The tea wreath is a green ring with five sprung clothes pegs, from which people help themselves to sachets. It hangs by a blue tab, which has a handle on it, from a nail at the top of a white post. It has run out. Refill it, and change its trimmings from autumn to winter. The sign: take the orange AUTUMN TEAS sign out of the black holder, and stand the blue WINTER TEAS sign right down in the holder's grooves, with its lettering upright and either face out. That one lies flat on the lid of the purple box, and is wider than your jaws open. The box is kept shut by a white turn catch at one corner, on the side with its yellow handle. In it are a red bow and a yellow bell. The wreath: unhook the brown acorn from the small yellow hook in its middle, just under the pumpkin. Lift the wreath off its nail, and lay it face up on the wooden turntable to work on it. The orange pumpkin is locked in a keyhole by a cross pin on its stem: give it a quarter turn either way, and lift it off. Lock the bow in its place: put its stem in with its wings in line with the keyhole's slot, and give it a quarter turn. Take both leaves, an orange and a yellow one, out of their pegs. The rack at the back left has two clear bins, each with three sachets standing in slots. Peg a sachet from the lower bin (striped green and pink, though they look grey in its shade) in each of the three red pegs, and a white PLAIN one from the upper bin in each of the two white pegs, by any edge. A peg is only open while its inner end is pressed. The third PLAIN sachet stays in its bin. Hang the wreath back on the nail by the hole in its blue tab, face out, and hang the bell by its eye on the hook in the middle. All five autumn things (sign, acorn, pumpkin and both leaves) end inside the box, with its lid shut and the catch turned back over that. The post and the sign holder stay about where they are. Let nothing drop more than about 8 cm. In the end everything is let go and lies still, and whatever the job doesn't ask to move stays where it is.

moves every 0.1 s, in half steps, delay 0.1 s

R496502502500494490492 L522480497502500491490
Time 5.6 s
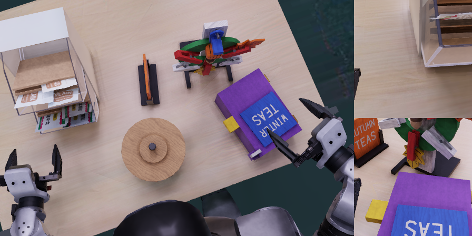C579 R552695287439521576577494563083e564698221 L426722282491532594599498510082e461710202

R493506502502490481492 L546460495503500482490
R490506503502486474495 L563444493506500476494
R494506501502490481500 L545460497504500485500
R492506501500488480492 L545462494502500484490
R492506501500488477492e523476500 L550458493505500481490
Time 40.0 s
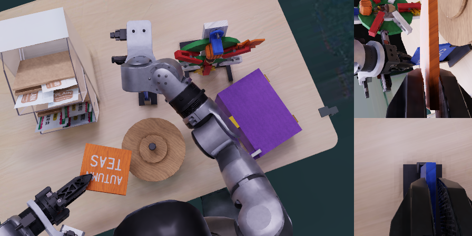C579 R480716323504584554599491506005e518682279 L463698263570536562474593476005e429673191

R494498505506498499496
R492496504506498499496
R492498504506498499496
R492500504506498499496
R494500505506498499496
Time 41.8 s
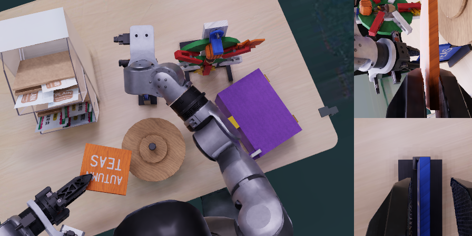C579 R481721323504585553599491505022e519684278 L463698263570536562473593476005e429673191

R495484506506498499500
R494482505506498499500
R495458491507498500500
R496434476507498500500
R493432467515488507500
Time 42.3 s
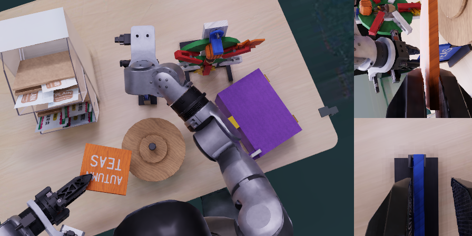C579 R481719322506585553599491504022e519685277 L463698263570536562473593476005e429673191

R493442467524480511500
R498458470533472513500
R498460473539468515500
R495466471541466516500
R493468470542464517500
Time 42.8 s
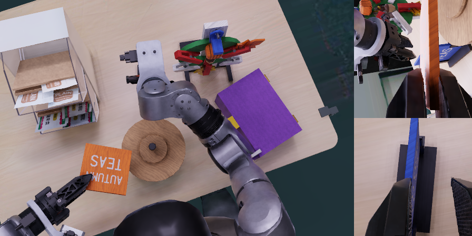C579 R484714314491576565599497517022e527694272 L463698263570536562473593476005e429673191

R496470469542466517500
R499470469541466516500
R514472463533470516500
R529474459526472512500
R546478457514478511500
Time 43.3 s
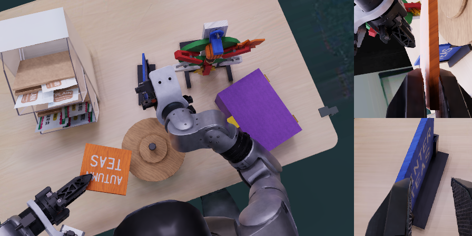C579 R488713306468557575592501538022e542701264 L463698263570536562473593476005e429673191

R555478462505484509500
R552480465501488508500
R552482465497488508500
R560486465494490505500
R568488464492492504500
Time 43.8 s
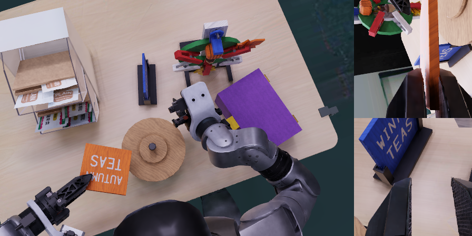C579 R503712299460556573589504546022e559699255 L463698263570536562473593476005e429673191

R549486472495494504500
R550484475496494502500
R556486473495492504500
R571490467492492501500e546462434
R550484478496494502500
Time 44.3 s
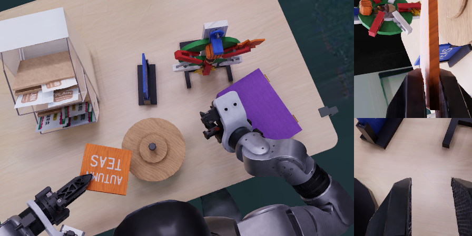C579 R517712291456561566587509549022e571692244 L463698263570536562473593476005e429673191

R547486475503494500500
R552496465505492496500
R570502458505494494500
R551498476506494492500
R548500474512494491511
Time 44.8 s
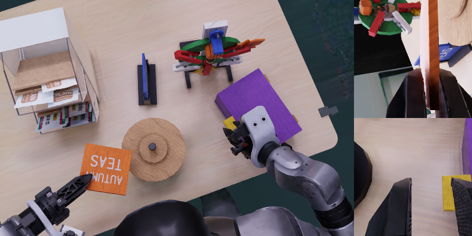C579 R529711283453562563584511553022e575687228 L463698263570536562473593476005e429673191

R549508459515492491511
R561512451517494488506
R543504467517492488500e483450421
R531504473517490491508e482454441
R524506473515490494508
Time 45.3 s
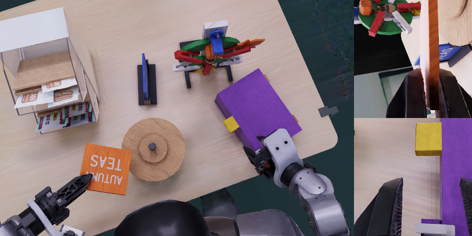C579 R539713275453559566583503556034e570681209 L463698263570536562473593476005e429673191

R526508472512494494505
R520508475509494495500
R517508478506496495500
R516508479505496496500
R513506483504496495500e495478486
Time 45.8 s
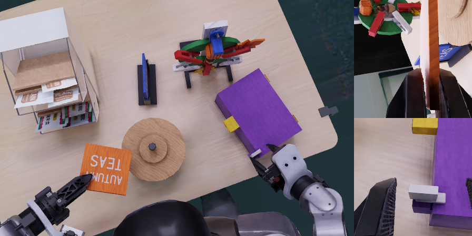C579 R544715270452554569580496559040e566676202 L463698263570536562473593476005e429673191

R512506484e499476489
R509504485502498497500
R510504487
R509506485
R508506486
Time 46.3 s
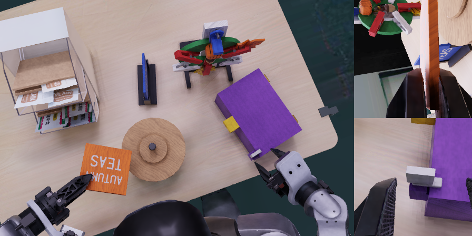C579 R546715268452553570579492561040e565674200 L463698263570536562473593476005e429673191

R506504489
R503502492
R503502492
R503502492
R502502494
R502502494
R502502494
R502502494
R502502494
R503502492
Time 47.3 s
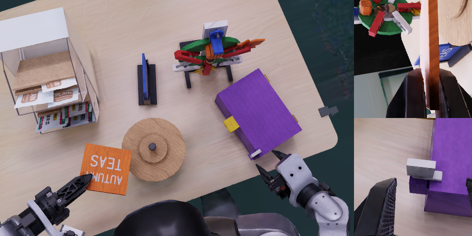C579 R546716267452553570579492561040e564674199 L463698263570536562473593476005e429673191

R501502496
hold
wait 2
R489504504500510497500
R480506510496522495500
R475512513495522496495
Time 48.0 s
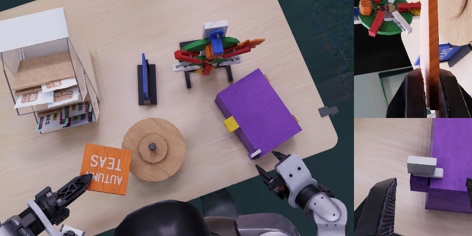C579 R546716267455554571581492558040e564674199 L463698263570536562473593476005e429673191

R476518514494514498495
R482522517497506498494
R485524516e519516522
R490516510e516506515
R495510504
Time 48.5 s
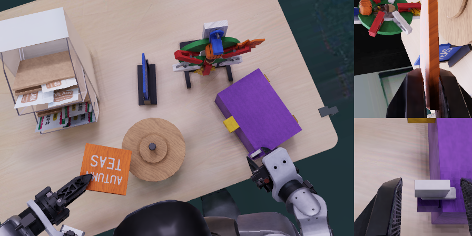C579 R541720271462557573585491551033e564677200 L463698263570536562473593476005e429673191

R499504502499502502476
R497502500500500503476
R496500502502500501487
R496500502500500503490
R497500500500500500490
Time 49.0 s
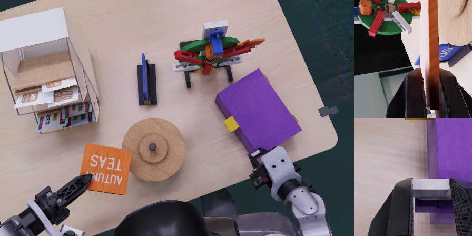C579 R541721271463557573586491551020e565677202 L463698263570536562473593476005e429673191

R496500499499500502490
R496500499498484499490
R494500498497468498490
R496500499496458495490
R500500500496458495490
R502500501495460494490
